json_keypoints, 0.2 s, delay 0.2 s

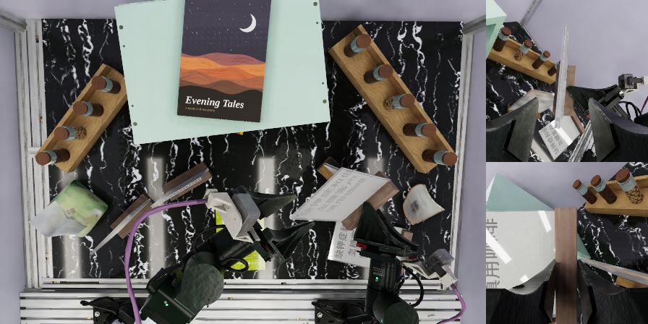R 355 -259 282, 98 -12 -16, -20 -69 -69, 23. L 374 -94 391, 55 -83 -8, -61 -47 64, 58. Camera 516 4 1006, -10 -1 -100, 1 -100 1
{"right": {"points": [237.2, -244.7, 301.9, 359.1, -244.4, 297.4, 350.3, -274.4, 267.4]}, "left": {"points": [307.8, 5.3, 400.6, 350.5, -112.4, 416.0, 397.6, -76.1, 365.8]}}

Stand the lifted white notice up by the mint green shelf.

{"right": {"points": [237.6, -245.4, 302.0, 357.0, -253.5, 288.9, 352.9, -267.4, 275.1]}, "left": {"points": [324.8, -30.1, 387.4, 375.7, -141.9, 397.0, 409.4, -115.8, 361.4]}}
